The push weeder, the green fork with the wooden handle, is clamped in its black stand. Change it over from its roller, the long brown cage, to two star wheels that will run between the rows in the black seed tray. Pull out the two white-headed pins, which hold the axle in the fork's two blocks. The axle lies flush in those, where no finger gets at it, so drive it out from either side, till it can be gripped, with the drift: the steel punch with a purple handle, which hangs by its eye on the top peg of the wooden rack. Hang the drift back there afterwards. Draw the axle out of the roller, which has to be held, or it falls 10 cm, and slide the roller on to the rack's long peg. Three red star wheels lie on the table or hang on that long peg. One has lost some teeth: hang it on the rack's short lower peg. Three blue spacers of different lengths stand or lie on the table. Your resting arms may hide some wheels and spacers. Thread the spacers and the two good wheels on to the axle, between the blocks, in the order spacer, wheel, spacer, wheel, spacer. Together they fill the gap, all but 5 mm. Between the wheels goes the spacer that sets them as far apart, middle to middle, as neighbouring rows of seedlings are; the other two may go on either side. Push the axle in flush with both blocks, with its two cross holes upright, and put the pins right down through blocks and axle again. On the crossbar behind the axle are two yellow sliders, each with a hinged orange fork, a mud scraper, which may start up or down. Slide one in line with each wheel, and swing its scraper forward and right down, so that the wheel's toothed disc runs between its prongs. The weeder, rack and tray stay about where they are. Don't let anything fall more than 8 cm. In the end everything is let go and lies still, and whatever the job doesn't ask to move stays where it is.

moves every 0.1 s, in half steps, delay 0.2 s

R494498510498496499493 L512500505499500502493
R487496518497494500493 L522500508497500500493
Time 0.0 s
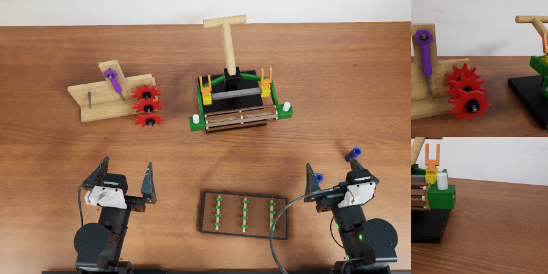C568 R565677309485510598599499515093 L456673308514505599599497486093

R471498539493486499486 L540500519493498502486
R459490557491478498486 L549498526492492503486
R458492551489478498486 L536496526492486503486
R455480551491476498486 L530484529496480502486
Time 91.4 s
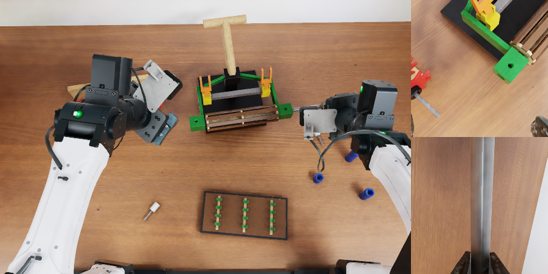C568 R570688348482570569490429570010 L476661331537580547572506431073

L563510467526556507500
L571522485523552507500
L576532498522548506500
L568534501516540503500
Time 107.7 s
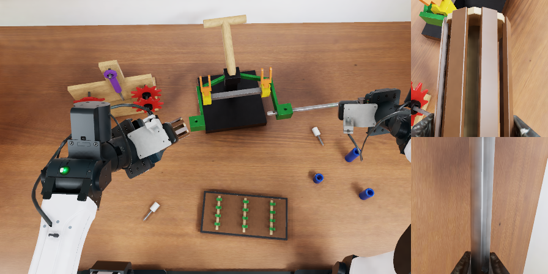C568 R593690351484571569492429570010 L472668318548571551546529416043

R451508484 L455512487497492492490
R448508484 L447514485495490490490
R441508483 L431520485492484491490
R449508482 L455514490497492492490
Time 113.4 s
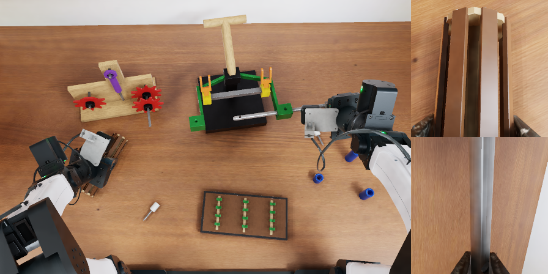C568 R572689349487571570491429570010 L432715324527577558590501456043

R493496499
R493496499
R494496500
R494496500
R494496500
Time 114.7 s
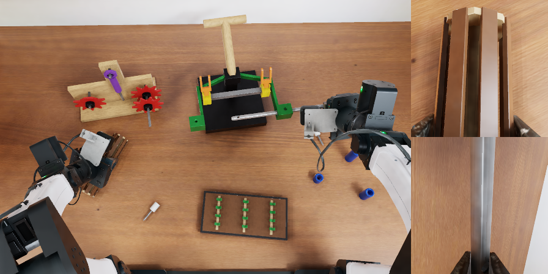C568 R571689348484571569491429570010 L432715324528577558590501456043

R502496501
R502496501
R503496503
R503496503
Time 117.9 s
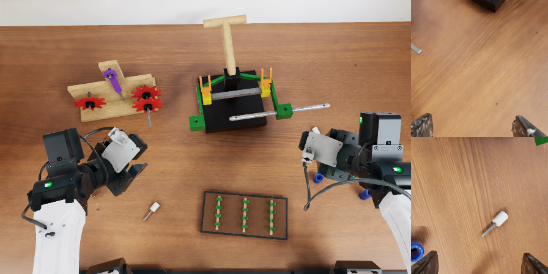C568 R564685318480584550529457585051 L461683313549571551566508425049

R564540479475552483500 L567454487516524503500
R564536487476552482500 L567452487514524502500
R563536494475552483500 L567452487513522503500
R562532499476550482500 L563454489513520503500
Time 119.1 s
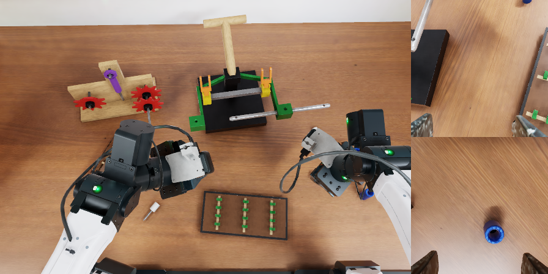C568 R564693308483596521570497572051 L496671306568564535527523406049

R554540508482538481500 L502502515502492504500
R555538510487530478500 L497502513502492504500
R556536512491524477500 L495498512503492503500
R556536512494520476500 L495498512503494503500
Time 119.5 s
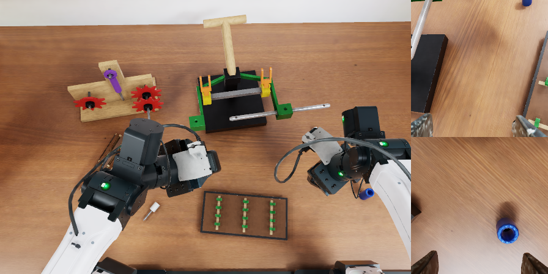C568 R563697307481597514578506563051 L499671307568564535526523406049

R557538507493518475500 L495498509503494503500
R557540505493518475500 L495498509503494503500
R558546503491516474500 L495498509503494503500
R558546500491514474500 L495498509503494503500
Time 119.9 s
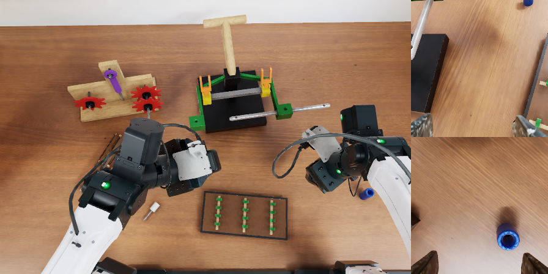C568 R563698308480597515580507560051 L499671307568564535526523406049

R559540499492514472500 L495498509503494503500
R558534497492514472500 L495498509503494503500
R559532499492514472500 L495498506502494504500
R559532499492512472500 L496498505
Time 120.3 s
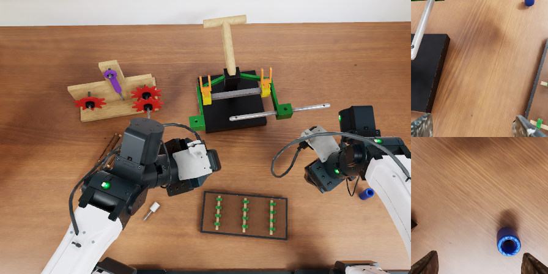C568 R563700309480597514580508559051 L498671308568564536527524407049

R559532499492512472500 L497498503
R559532499492512472500 L499496502
R559532499492512472500 L500496500
R559530499492512472500 L500496500
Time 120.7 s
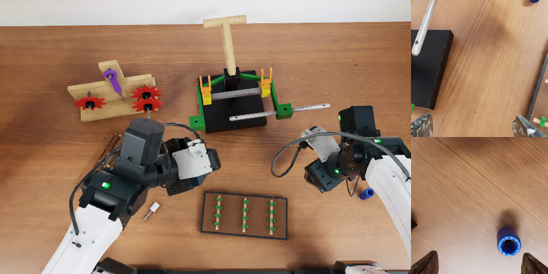C568 R563700309480597514580508559051 L498672308566565537529524407049

R559530499492512472500 L500494500
R557526499495512472500 L500496500
R557522499495510472500 L500494500
R555522498495510472500 L500496500
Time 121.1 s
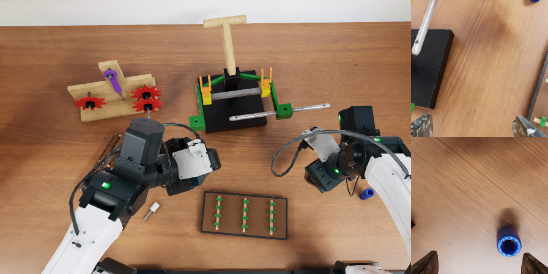C568 R563701309480597513581509558051 L498672308566565538529524407049

R555522498495510472500 L500496500
R555522498495510472500 L500494500
R555522498495510472500 L500496500
R557520499495510472500 L500494500
R557520499495510472500 L500496500
R551518499497508473500 L500494500
R547516498498508475500 L500494500
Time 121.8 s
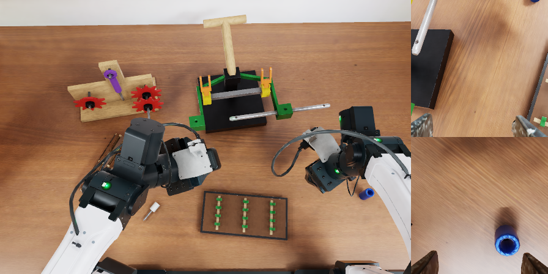C568 R564702309481597512581509557051 L498672308566565538529524407049

R545516500498508475500 L500494500
R547514501498508475500 L500496500
R547512501498508475500 L500494500
R545512500498508475500 L500496500
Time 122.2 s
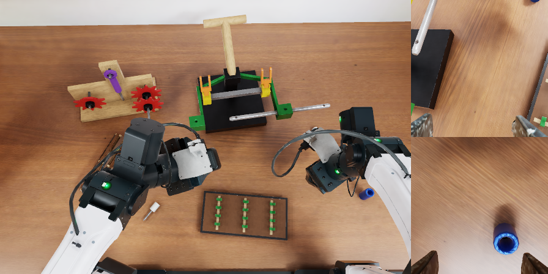C568 R564702308482598512582508557051 L498672308566565538529524407049

R544512501498508475500 L500494500
R544512501497508476500 L500494500
R544512501497506476500 L500496500
R544512501500506476500 L500494500
R544512501500506476500 L500494500
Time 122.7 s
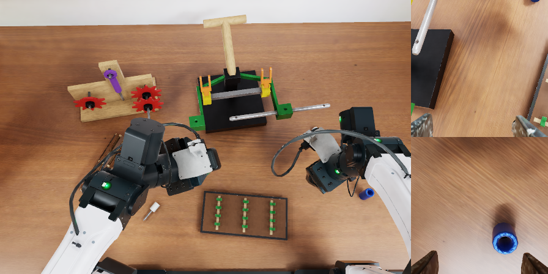C568 R565702308482598512582508557051 L498672308566565538529524407049

R544512501498506477500 L500494500
R544510501497506476500 L500494500
R544510501498506477500 L500494500
R544510501500506476500 L500494500
R500500500500500500500 L500500500
hold
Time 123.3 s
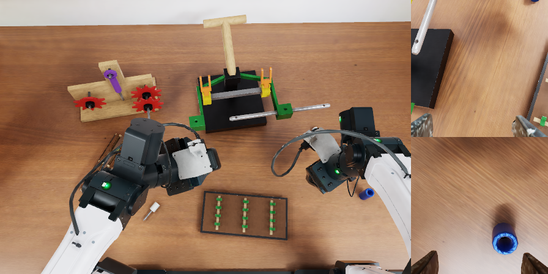C568 R565703308482598512582508557051 L498672308566565538529524407049

R504500501
R520504501501502490500
R526506501500504484500
R536502502499504480500
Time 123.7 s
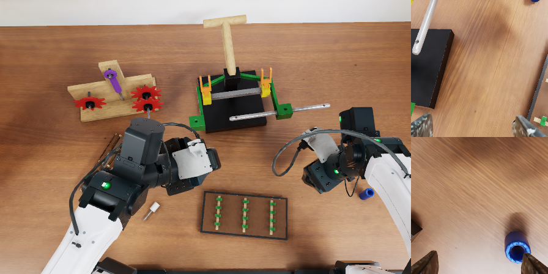C568 R562702308475596512581514557051 L498672308566565538529524407049

R544500501500506476500
R557492502501508469500
R568484504502510462500
R567482508504510461500
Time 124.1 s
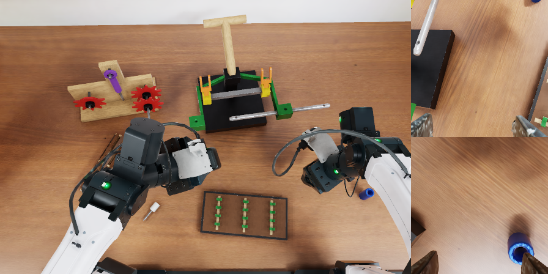C568 R561702308475596511581515557051 L498671308566565538529525408049

R573482516509510460500 L500504497
R576488516507510458500 L500504497
R576490513506510460500 L498504499
R568496514505510464500 L498506499
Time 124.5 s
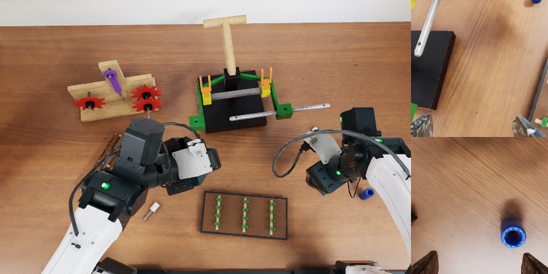C568 R564701307481598510582510556051 L498671308566565538529525408049

R561500516505508467500 L498506499
R555506513504508469500 L498506499
R553508512504508471500 L498506499
R550512509502506473500 L498506499
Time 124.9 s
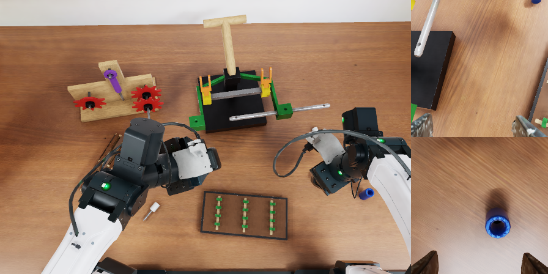C568 R567702307487599511583505555051 L498671308566565538529525408049

R547518504498506475500 L498504499
R548518500498506475500 L498504499
R547516498495506475500 L498506499
R547512498495506475500 L498506499
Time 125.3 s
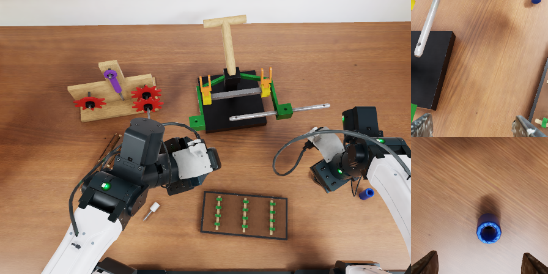C568 R568702309488598514584503555051 L498671308566565538529525408049

R548512500498506475500 L498506499
R548510500498506475500 L498506499
R548510500498506475500 L498506499
R547508498498506475500 L498504499
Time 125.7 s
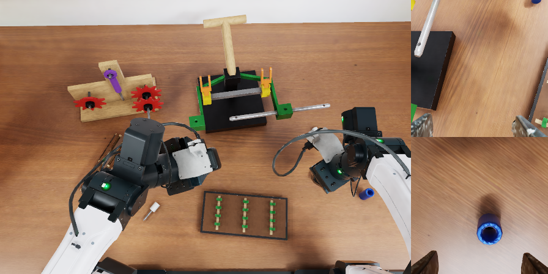C568 R568703309488598513584503555051 L498671308566565538529525408049

R547508498498506475500
R547510498498506475500
R547510498498506475500
R547508498498506475500
R545508500498506475500
R545508500498506475500
R500500500500500500500
hold
R506500500
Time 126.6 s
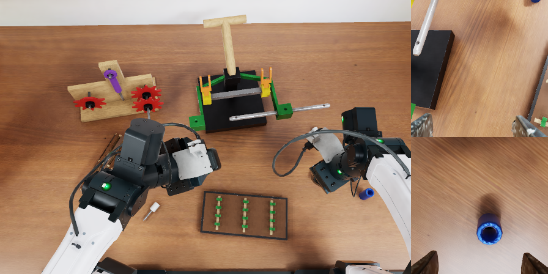C568 R568703308487598513584504555051 L498671308566565538529525408049

R520502501499502489500
R533504502500504482500
R541506501498506477500
R550508501500506473500
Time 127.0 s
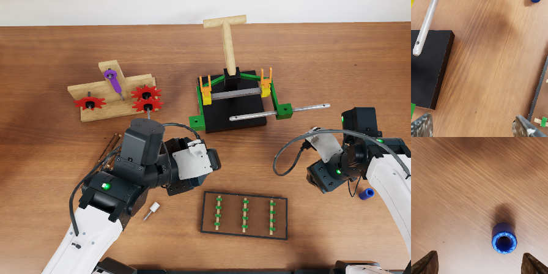C568 R565702308481597513583509556051 L498671308566565538529525408049

R554510502498506469500
R558510500498508466500
R561510500498508466500
R561512500498508466500
R561512500498508466500
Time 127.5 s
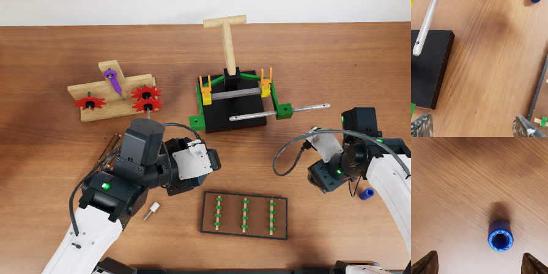C568 R566702308483598513583507555051 L498671308566565538529525408049

R558510500498508466500
R554510499498506469500
R550510501498506472500
R547510501497506473500
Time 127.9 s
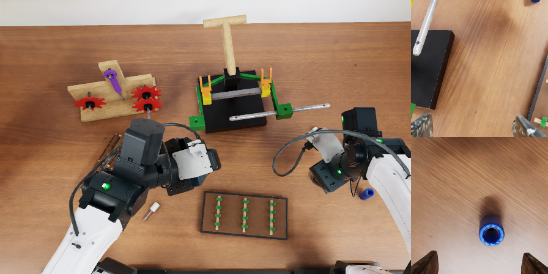C568 R568703308487598513584504555051 L498671308566565538529525408049

R545510500498506475500
R545510500498506475500
R545508500498506475500
R545508500498506475500
R545508500498506475500
R545508500498506475500
R545508500498506475500
R543508500498506477500
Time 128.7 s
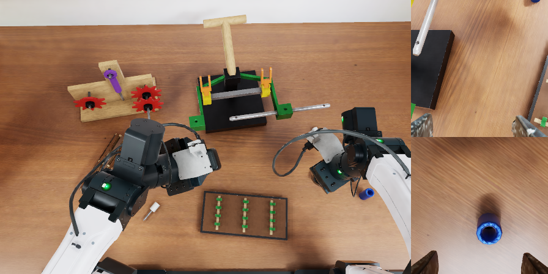C568 R568703308488598513584503555051 L498671308566565538529525408049

R535508499499504480500
R528506498498504485500
R523504498499502486500
R521504500498502487500
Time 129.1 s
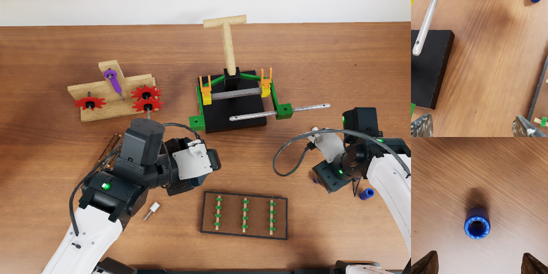C568 R571703309493599513584499554051 L498671308566565538529525408049

R521504500498502487500
R521502500499502489500
R521500500499502489500
R521500500499502489500
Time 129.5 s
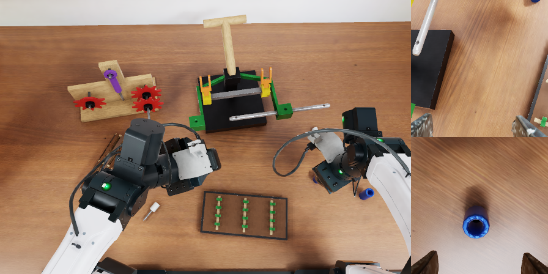C568 R571704308493599512585499553051 L498672308566565538529525408049

R518500500501502487500
R518500500501502487500
R518500500499502489500
R518500500499502489500
R518500500499502489500
R518500500499502489500
R518500500499502489500
R518500500499502489500
R516500500501502490500
R510500501501500493500
R507500501
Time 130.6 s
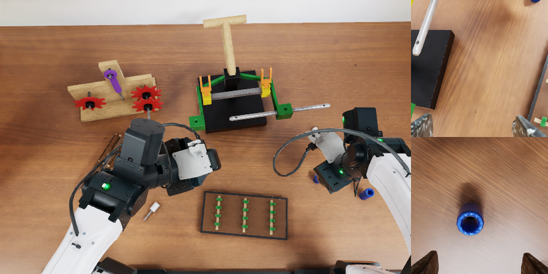C568 R572704308496599512585497553051 L498672308566565538529525408049

hold
hold
hold
hold
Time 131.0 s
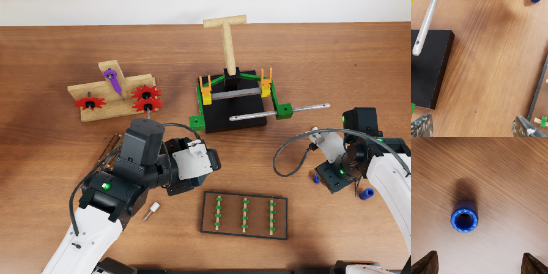C568 R573704308498599512585495553051 L498672308566565538529525408049

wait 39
R494502500499500502500
R489506501499498504500
R482516500499498507500
R474524499498498511500
R474534496495498512500
R473536498495498512500
R476538495494498510500
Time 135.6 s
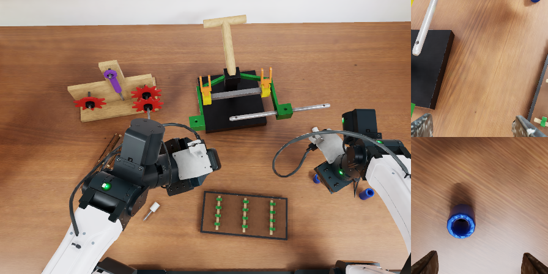C568 R573706309498599514585494553051 L498672308566565538529525408049

R478534494492498509500
R480530496492498509500
R480528496493498508500
R481528494492500506500
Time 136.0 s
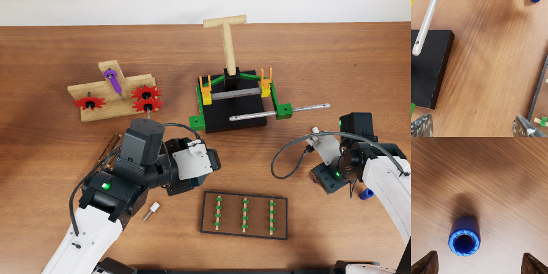C568 R572710310496599515585496553051 L498672308566565538529525408049

R481528494493500505500
R483528496493500505500
R484522494493500505500
R485516493493500505500
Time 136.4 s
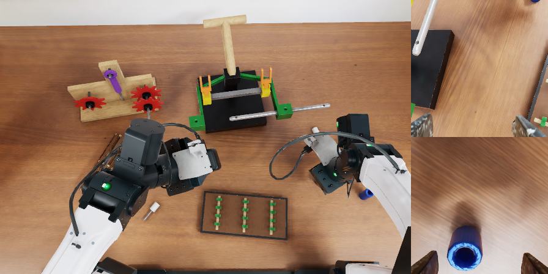C568 R572712310495599515585496553051 L498672308566565538529525408049

R485514493493500505500
R484512494493500505500
R486512495493500505500
R486512495493500505500
R486512495495500506500
R486510495495500506500
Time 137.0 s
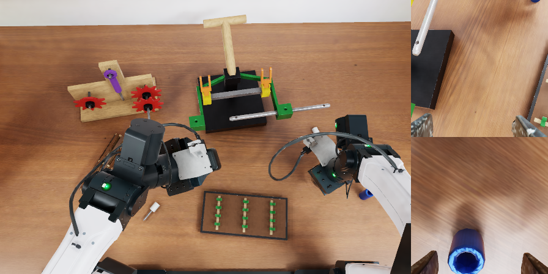C568 R571713310495599514585497553051 L498672308566565538529525408049

R486510495495500506500
R487510494495500506500
R486510495495500506500
R486510495495500506500
R487510494495500506500
R486510495495500506500
R487510494495500506500
R487510494495500506500
R486510495495500506500
R486510495495500506500
R486510495495500506500
R486510495495500506500
R486510495495500506500
R488508495496500505500
R491506498
R494504498
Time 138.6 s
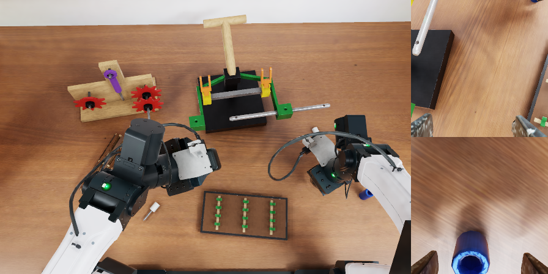C568 R570714310493599513585499553051 L498672308566565538529525408049

R497504497
R497504497
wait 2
R498502499497500500493
R498502499497500500493
R498500499498500499486
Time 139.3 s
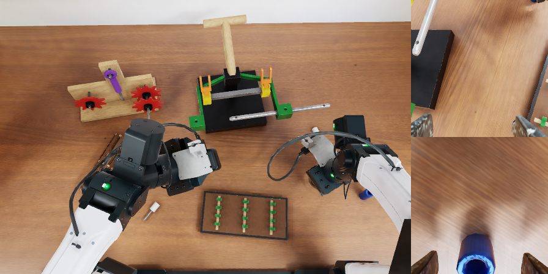C568 R570715310493599512585499553049 L498672308566565538529525408049

R497498500500500500486
R499498502500500500486
R500498500500500500486
R500498500500500500486
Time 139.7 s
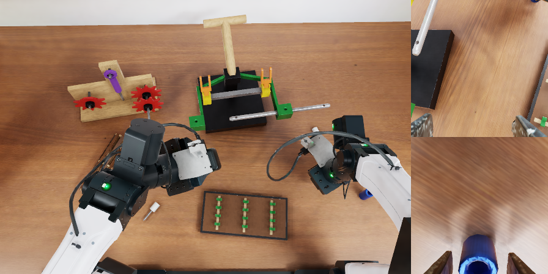C568 R570715309493599512585500553031 L498672308566565538529525408049

R500498500500500500487
R500498500500500500493
R500498500500500500493
R500490500500500500493
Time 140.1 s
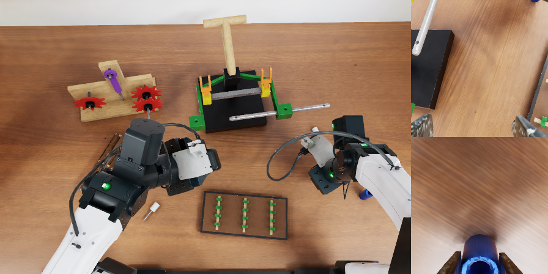C568 R570715309493599512585500553022 L498672308566565538529525408049

R500484500
R499458502
R498434506
R487412521509500508490
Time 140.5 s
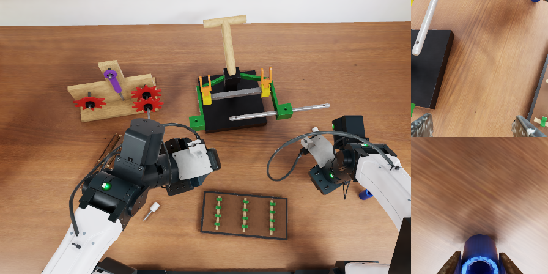C568 R570715308493599510585501553022 L498672308566565538529525408049

R475402531512500513490
R451406526506502527490
R431410525503504537490
R417414523502506544490
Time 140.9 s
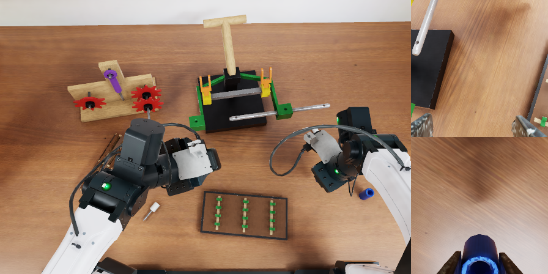C568 R567703308488599506585507553022 L498672308566565538529525407049

R411418520500506548490
R409422516496506550490
R407424515495506551490
R407430515494506553490
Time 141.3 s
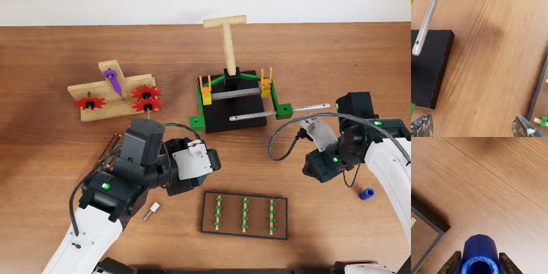C568 R555691309467594505582526550022 L498672308566565538529525407049

R404434512491506553490
R428448509493504542490
R427454508491504540490
R424458508492504543490
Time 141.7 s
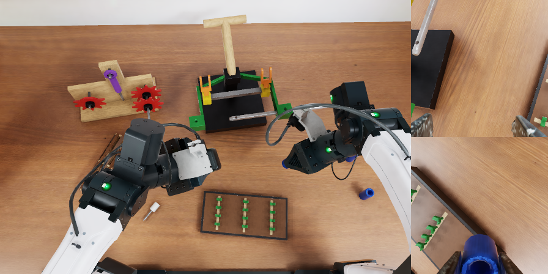C568 R544684311448586503576544547022 L498672308566565538529525407049

R414458510492504549490
R411458510489506552490
R409464501482506554490
R412472492478504553490
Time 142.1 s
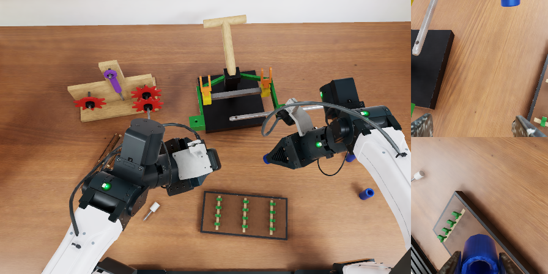C568 R532679313432573502566560545022 L498672308566565538529525407049

R437478487479504540490
R447484485477502533490
R451488489480502525490
R453490491483500522490
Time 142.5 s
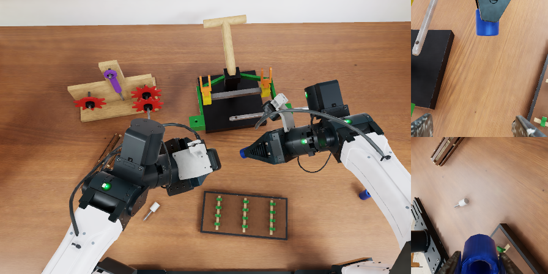C568 R520676314417556502552575542022 L498672308566565538529525407049

R460498489484502515490
R468504491485502511490
R477508490486502507490
R481506494490500505490
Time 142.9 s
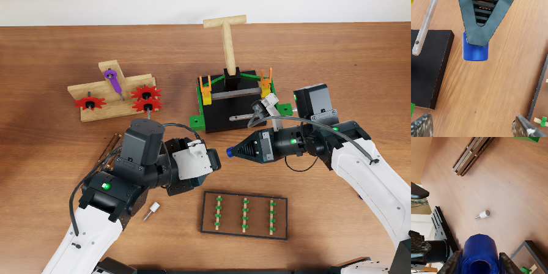C568 R513675314412547501544581539022 L498672308566565538529525407049

R481508494492500503490
R486506495495500503490
R487508494
R487508497
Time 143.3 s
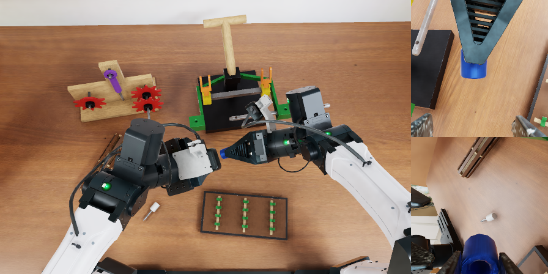C568 R510676314411545500542583536022 L498672308566565538529525407049

R489506498
R494508498
R497506500
R500506500
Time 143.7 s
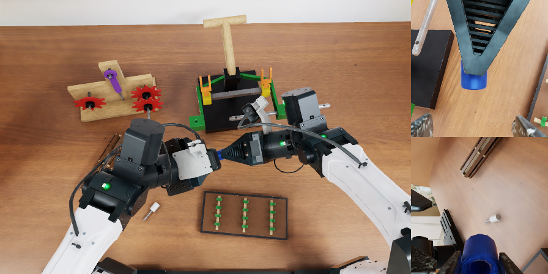C568 R508676313410544499541584535022 L498672308566565538529525407049

R499504502
R499506502
R499504502
R499504502
R499504502
R499504502
R499504502
R499504502
R499504502
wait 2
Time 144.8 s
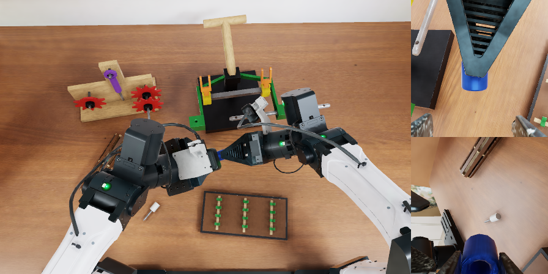C568 R508676313410545499542584534022 L498672308566565538529525407049

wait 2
L506504502
L510508506
L519516511
L528526514497500500500
L525534514493498502500
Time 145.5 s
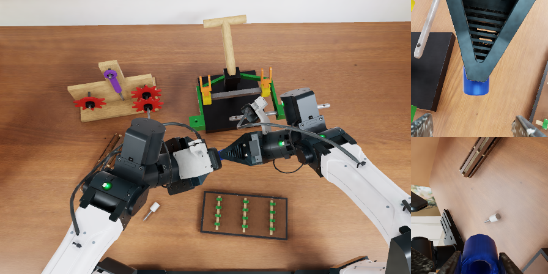C568 R507677313410544499541584534022 L499671309567564538528526408049

L519536514493496502500
L514530512495494503500
L511526509496494505500
L509524508497494503500
